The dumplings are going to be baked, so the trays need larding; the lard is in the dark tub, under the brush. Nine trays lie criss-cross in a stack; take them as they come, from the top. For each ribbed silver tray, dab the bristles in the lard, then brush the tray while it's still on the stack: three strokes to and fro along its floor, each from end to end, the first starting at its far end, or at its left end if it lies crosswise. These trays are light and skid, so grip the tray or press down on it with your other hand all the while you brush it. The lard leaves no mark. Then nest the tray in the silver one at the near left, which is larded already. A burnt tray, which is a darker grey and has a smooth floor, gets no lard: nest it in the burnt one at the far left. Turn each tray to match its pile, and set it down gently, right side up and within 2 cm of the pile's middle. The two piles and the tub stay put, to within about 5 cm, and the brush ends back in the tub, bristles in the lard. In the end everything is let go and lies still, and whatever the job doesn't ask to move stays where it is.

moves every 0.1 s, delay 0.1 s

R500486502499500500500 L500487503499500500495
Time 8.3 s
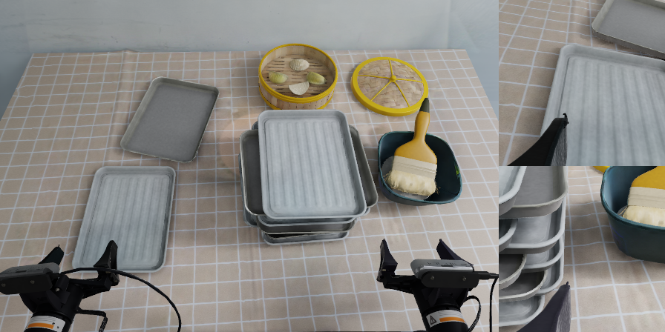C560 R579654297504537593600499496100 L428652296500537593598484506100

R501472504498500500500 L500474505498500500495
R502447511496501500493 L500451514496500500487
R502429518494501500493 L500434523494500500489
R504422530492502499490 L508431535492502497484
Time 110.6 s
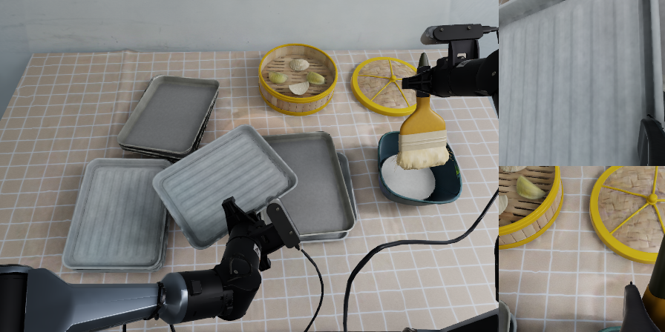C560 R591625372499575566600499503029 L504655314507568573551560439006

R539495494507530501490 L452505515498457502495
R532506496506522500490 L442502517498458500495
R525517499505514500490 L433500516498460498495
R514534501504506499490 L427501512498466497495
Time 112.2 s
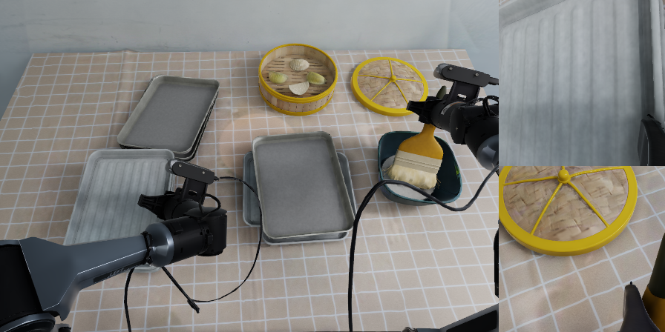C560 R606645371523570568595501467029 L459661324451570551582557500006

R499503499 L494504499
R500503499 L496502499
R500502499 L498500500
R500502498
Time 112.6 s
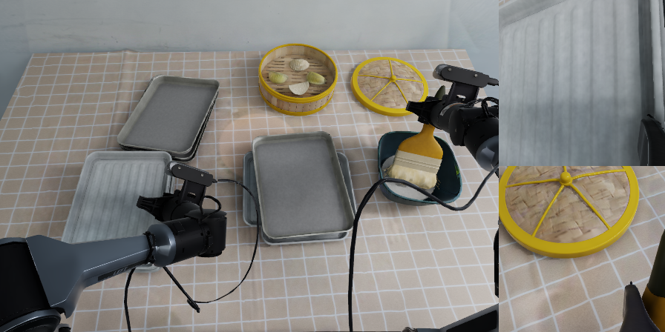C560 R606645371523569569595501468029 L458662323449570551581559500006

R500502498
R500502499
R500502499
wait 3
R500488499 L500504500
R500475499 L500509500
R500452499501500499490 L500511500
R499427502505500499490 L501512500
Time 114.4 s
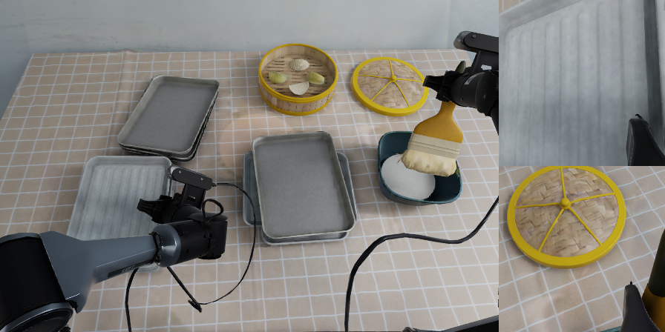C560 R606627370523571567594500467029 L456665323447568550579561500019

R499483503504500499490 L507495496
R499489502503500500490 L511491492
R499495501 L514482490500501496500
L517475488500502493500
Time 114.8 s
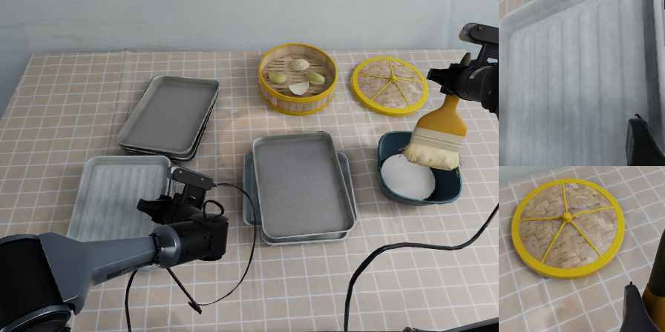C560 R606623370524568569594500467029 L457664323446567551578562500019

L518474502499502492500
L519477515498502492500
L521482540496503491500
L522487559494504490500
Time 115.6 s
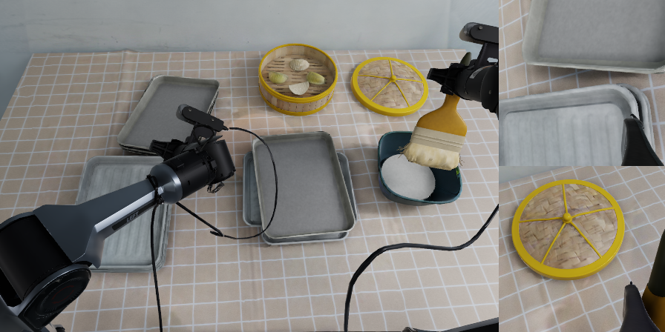C560 R606622371524568569594500467029 L466653348460579547586550490024

L531512575494512481500
L530513572496511483500
L527510557498509486500
L523507544499507489500
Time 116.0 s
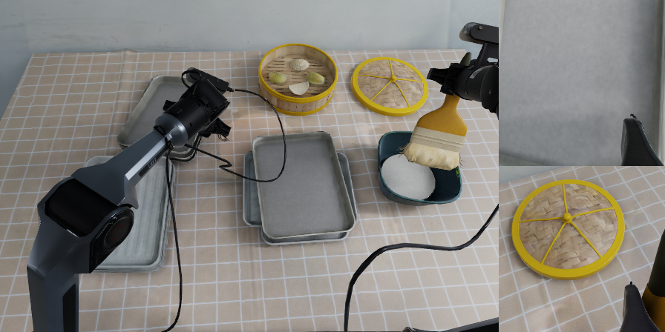C560 R606622371524568569594500467029 L472658373478588543591534478024

L516502524500504492500
L513498511501503494500
L512495505502502495500
L512494505502502495500
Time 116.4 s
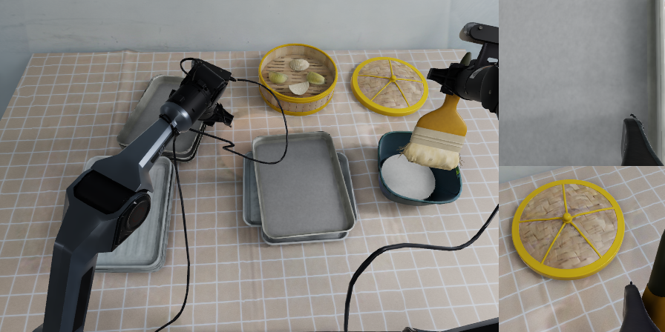C560 R606622371524568569594500467029 L473661380483590540592530474024

L511495504502501495500
L511495504502501495500
L509496503502501496500
L507497503502501497500
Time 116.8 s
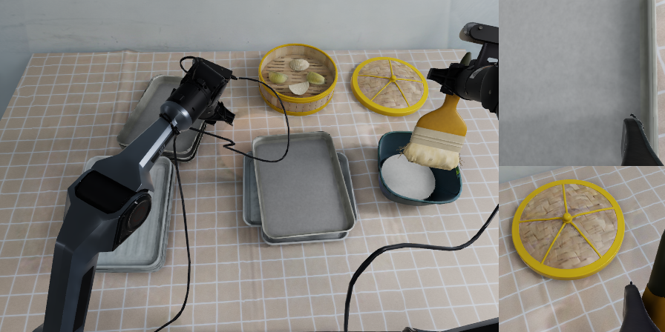C560 R606622371524568569594500467029 L475660381485590540592528474024

L504498503
L503498502
L502498501
hold
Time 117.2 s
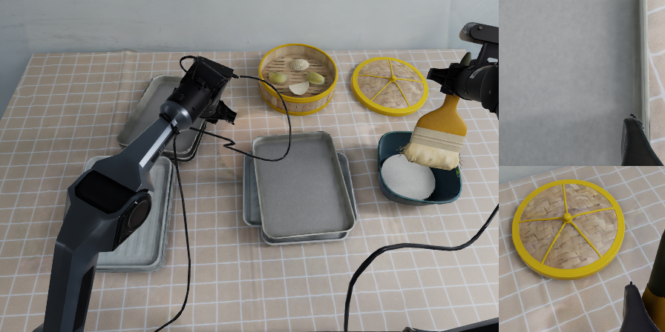C560 R606622371524568569594500467029 L476660381487590542593526473024

hold
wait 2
L499507504
L498515508
L497521511
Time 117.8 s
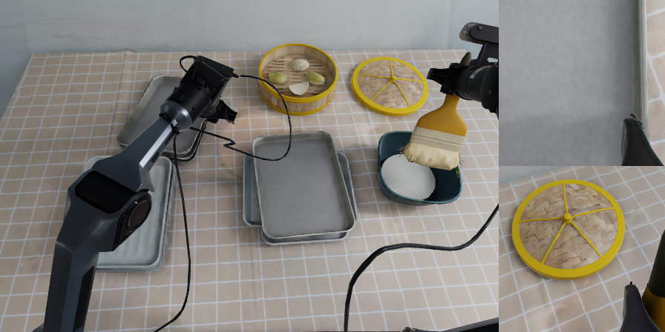C560 R606622371524568569594500467029 L476660382487590542593526473024

L496525512
L494522511
L494518510
L495510506
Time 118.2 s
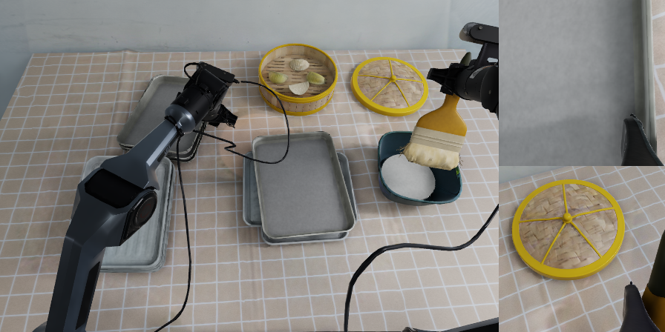C560 R606622371524568569594500467029 L476668385487590542593526473024

L497505504
L497501502501500500490
L497501501500500500490
L497502501500499501495
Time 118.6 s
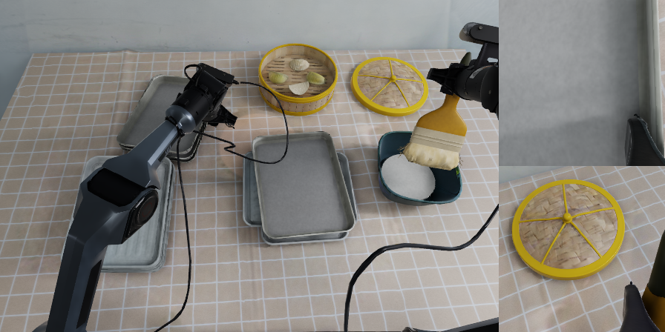C560 R606622371524568569594500467029 L476669386488590543593526473018

L496502499
L496502499
L496502499
L496502499499499501484
L497501499499500501484
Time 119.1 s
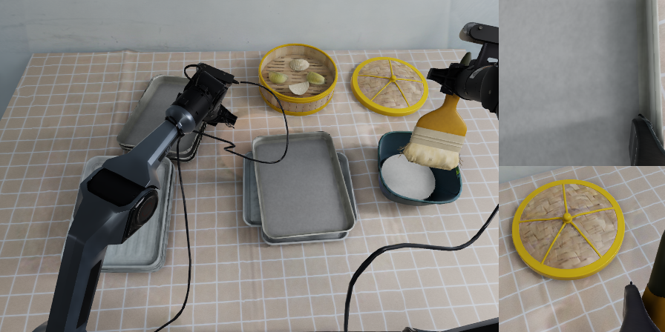C560 R606622371524568569594500467029 L476669386488590543593526473010

L498501499500500501495
L499501499500500501495
L500501499499500500495
hold
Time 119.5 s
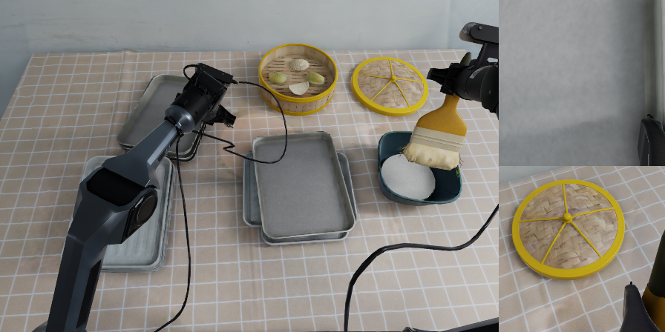C560 R606622371524568569594500467029 L475670386487589543593526473005

hold
L500498500501500501495
L499496502503499503495
L498496503504499504495
L497495505505498505495
L498494506506499504495
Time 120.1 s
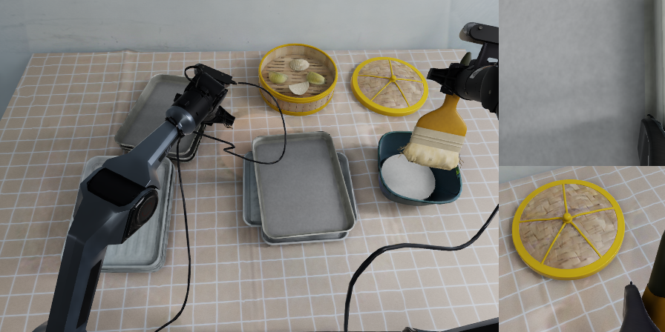C560 R606622371524568569594500467029 L474670387484589544592529475005

L500493507506500504495
L502493506505500502495
L502492506505501501495
L502492506504501500495
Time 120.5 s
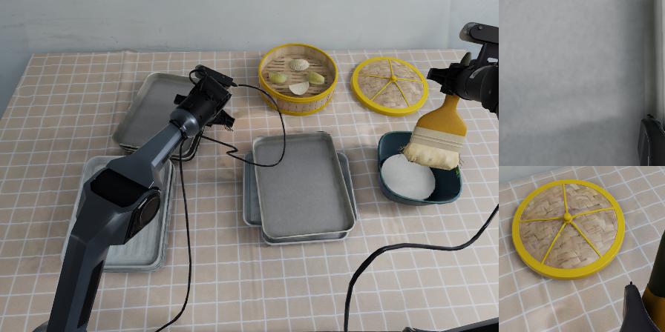C560 R606622371524568569594500467029 L473671387480587545592533477005

L502491505504501500495
L503491505504501500495
L502492505503501500495
L502493504
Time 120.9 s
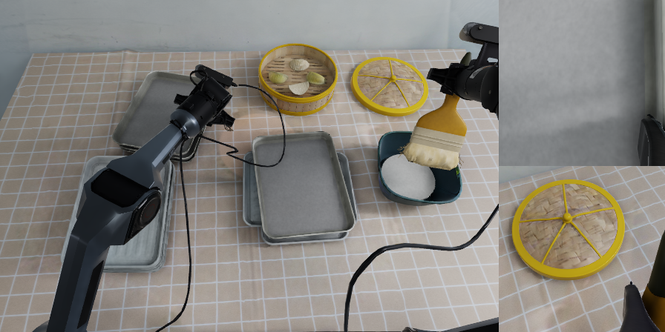C560 R606622371524568569594500467029 L473670388479586546591534478005

L503494502
L503495502
L502496501
L502497501
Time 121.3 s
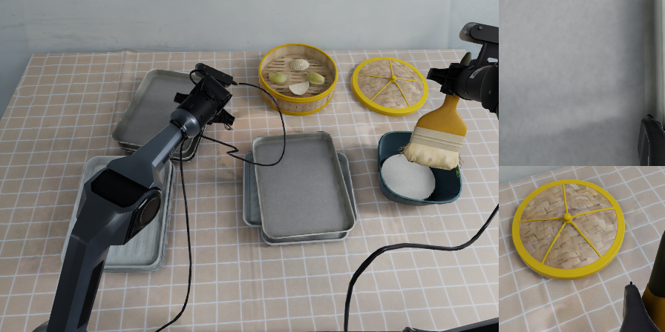C560 R606622371524568569594500467029 L473669388479586547591534478005

hold
hold
hold
hold
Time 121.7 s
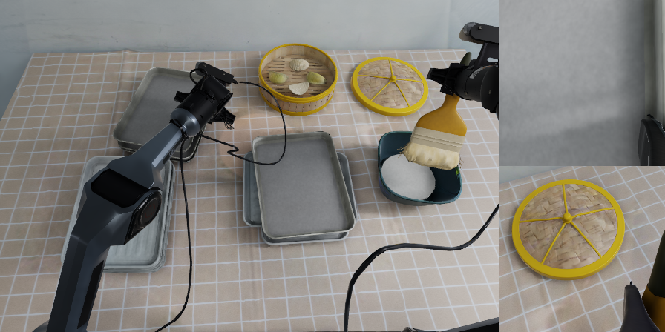C560 R606622371524568569594500467029 L473669389480585548591534478005

hold
L500503499500500499495
L501506500500500498495
L501508500
L500509500
L499508499
L498508499
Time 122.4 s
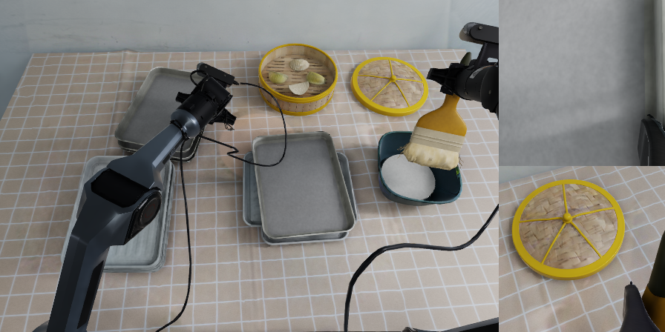C560 R606622371524568569594500467029 L474670389481585549591534477005

L498507499
L498506499
L497504499499499499515
L496502499499499499515
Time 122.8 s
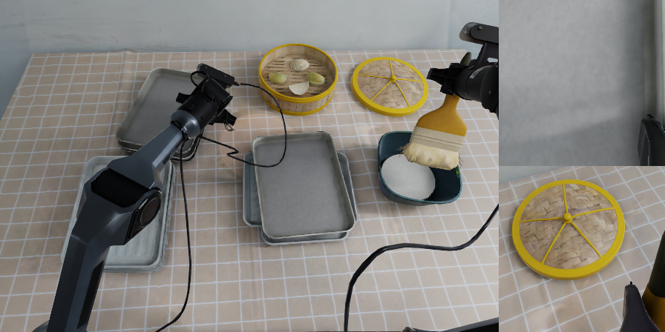C560 R606622371524568569594500467029 L474670389481585549591533477007

L495502499499499499511
L495504498
L498500494
L501496489497498499500
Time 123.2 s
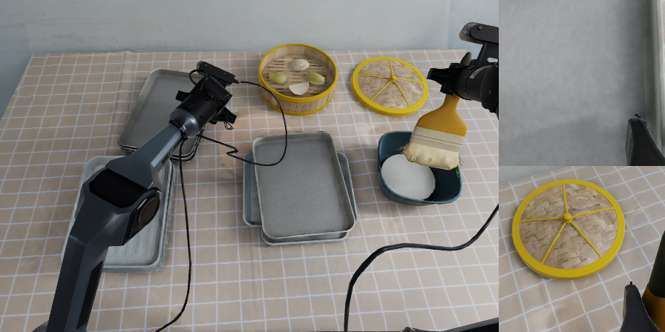C560 R606622371524568569594500467029 L475668389482584550591533477019

L502487486497498499500
L502480483497498500500
L510485473496497496500
L517492464496496492500
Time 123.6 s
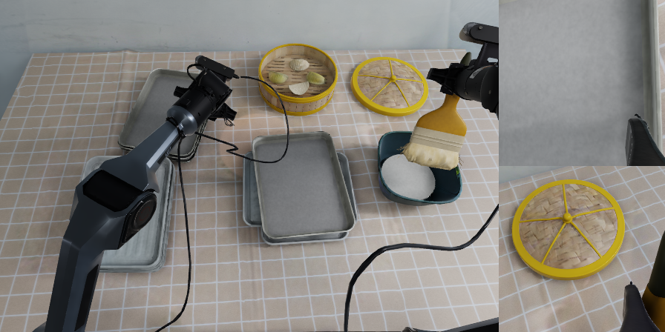C560 R606622371524568569594500467029 L475661387482584551592533477019

L526503451496493486505
L533513444497491481505
L539517437497488472500
L543516433498485466500
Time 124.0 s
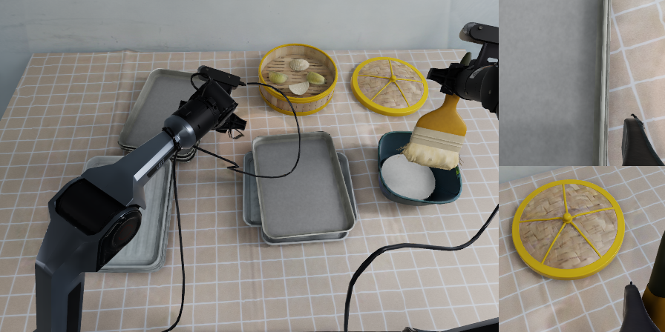C560 R606622371524568569594500467029 L483658372491586550596520483024

L543515432498483463500
L543514432498483462500
L539515437497485468500
L535515442497487474500
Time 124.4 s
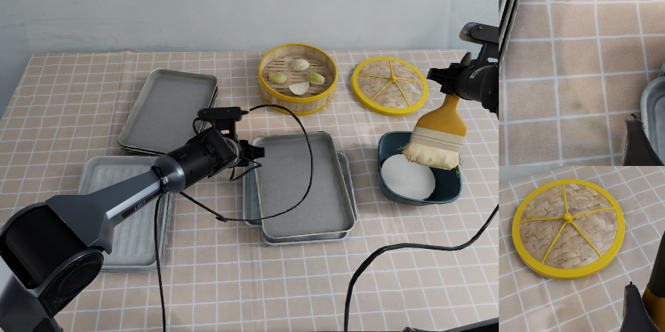C560 R606622371524568569594500467029 L497661350516584551598482498024

L526515453497491482500
L520514462497493487500
L509512477498495493500
L502510488498497497500
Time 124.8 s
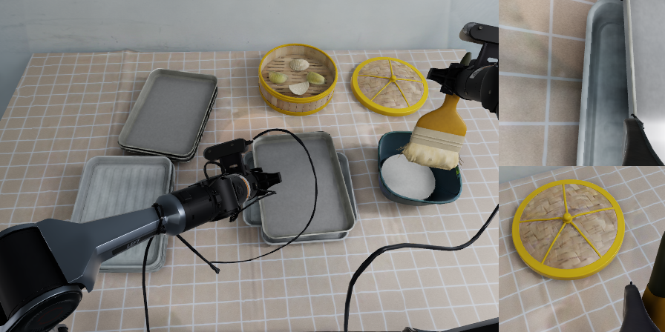C560 R606622371524568569594500467029 L507663336528580553592462508024

L497509494498498499500
L495509496497498500500
L495510496497498501500
L495510496497498501500
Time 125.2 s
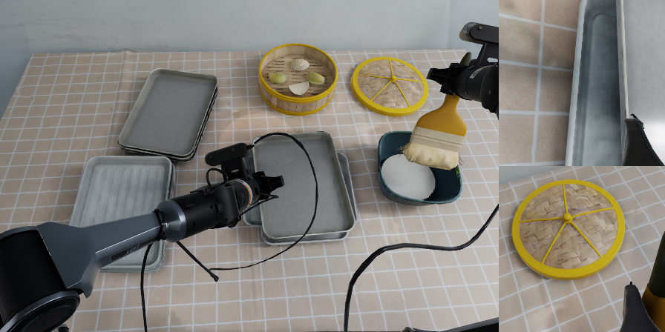C560 R606622371524568569594500467029 L508663334530579554591460508024

L496509496497498501500
L497507497
L498505498
L498504499
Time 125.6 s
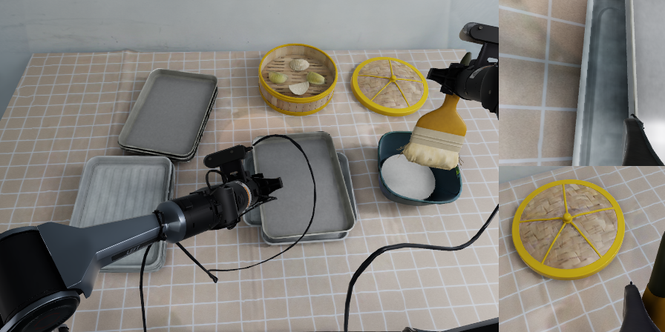C560 R606622371524568569594500467029 L507664334529579553591461509024

L499503499
L499503500
L499502500
L499502500
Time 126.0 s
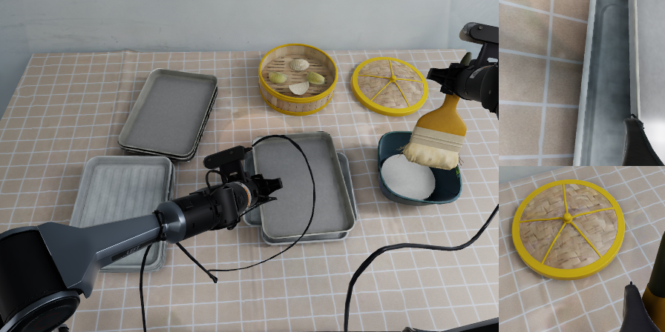C560 R606622371524568569594500467029 L507664333529580553591460510024

hold
hold
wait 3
L503507505
L505514510
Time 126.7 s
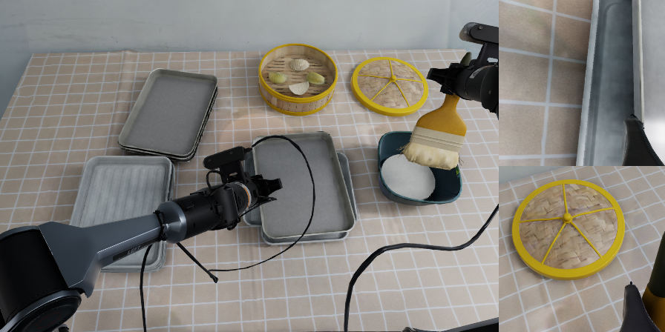C560 R606622371524568569594500467029 L507665333528580552592461511024

L508517514
L511515517502501498500
L511509518503502497500
L510506516503502497500
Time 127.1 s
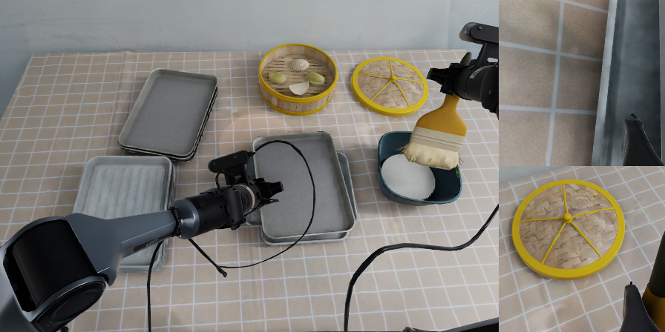C560 R606622371524568569594500467029 L508673335526582551592463512024

L508500512503501498500
L506498508502501498500
L504498505501501499491
L503498504501501499491
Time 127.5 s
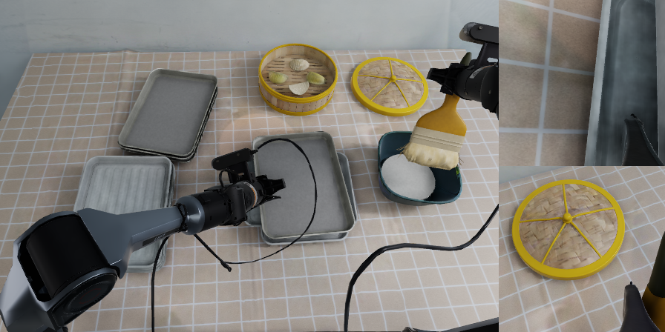C560 R606622371524568569594500467029 L510674338528581552592461511022

L503499504501501499495
L502499503
L501499503
L501499502
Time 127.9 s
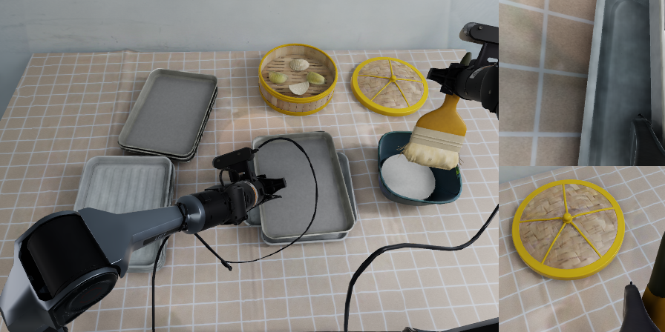C560 R606622371524568569594500467029 L510674339528580552591461510016

L501500501501500500484
L501500501501500500484
L500501500500500501491
L499501499500500501492
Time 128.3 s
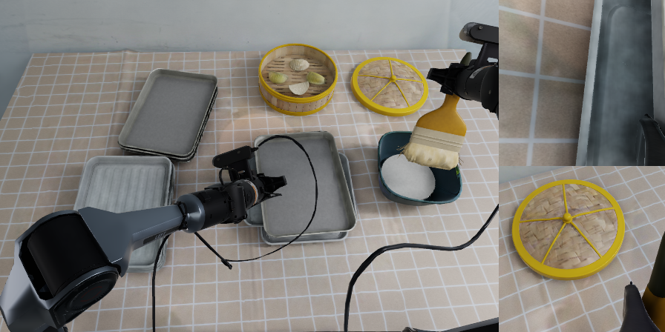C560 R606622371524568569594500467029 L511673339529580553591460511008

L499501499500501501492
L499501499500500501492
L499501499
hold
L499493499
L499484499500500499492
L499478499
L499472500501500498495
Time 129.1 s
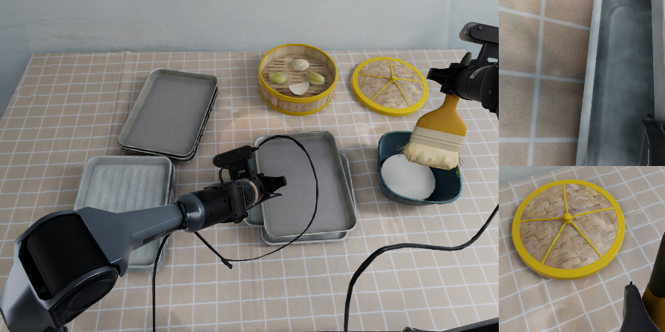C560 R606622371524568569594500467029 L510673339528580552592461510005

L501473501501499496495
L503477503502499495495
L505479504502499494495
L506479504502499494495
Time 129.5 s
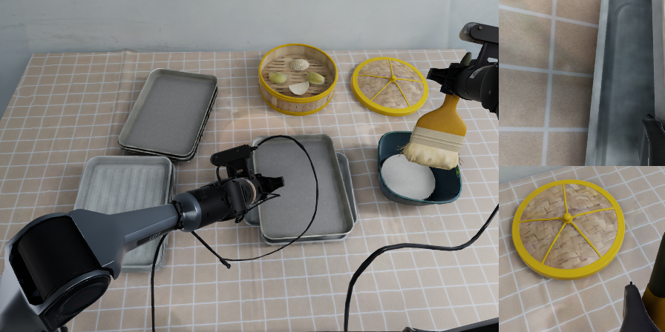C560 R606622371524568569594500467029 L508671338526582550593465510005

L506479504503499494495
L506479505503499494495
L506482504503499495495
L505488503502499496495
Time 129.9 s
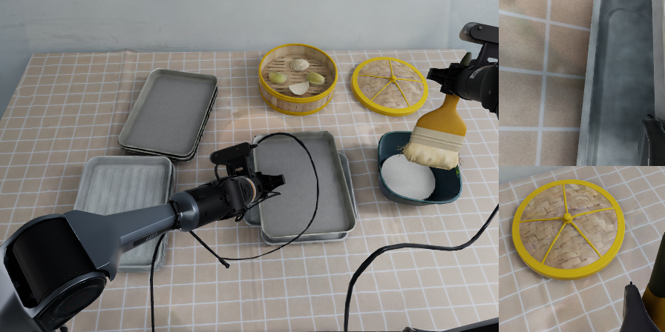C560 R606622371524568569594500467029 L509669338528581551592462510005

L503494502
L502498501
L502499501
L502499501
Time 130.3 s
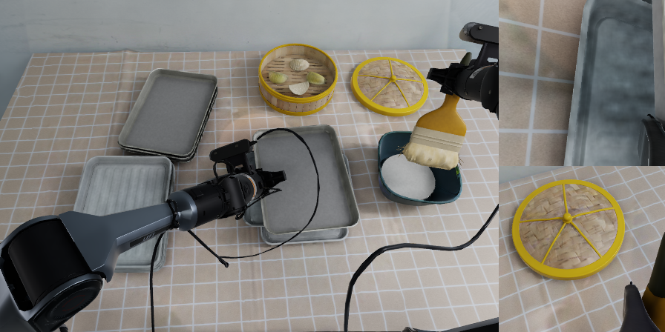C560 R606622371524568569594500467029 L510667339529580552591460511005

hold
hold
hold
hold
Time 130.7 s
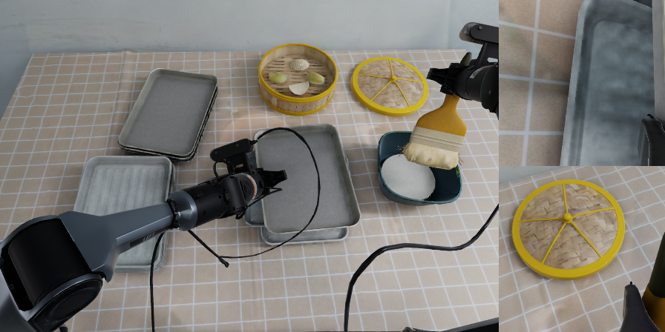C560 R606622371524568569594500467029 L510666339530580553591459510005

hold
L489494507
L479487514500501501495
L466480522
L458477527
L456480527500502500495
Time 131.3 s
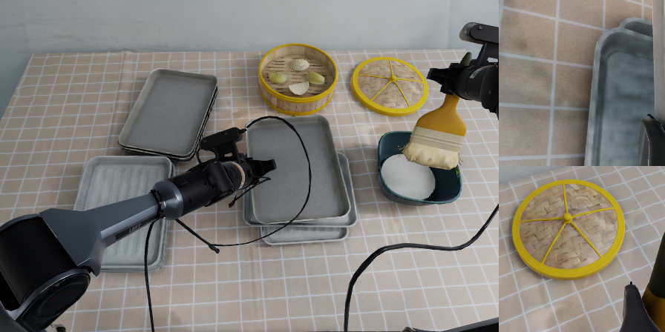C560 R606622371524568569594500467029 L503662345530579553591460509005

L458485526499504501495
L461492525499505501495
L463495525499506501495
L462498526499507500495
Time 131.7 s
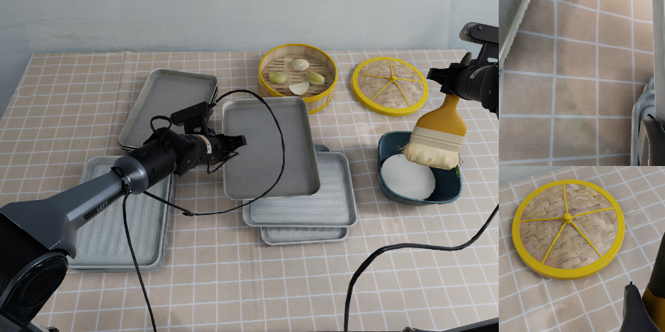C560 R606622371524568569594500467029 L489657355531579552591460506005

L461500527499508500495
L457504532498510501495
L453507536497511501495
L446507541497512500495
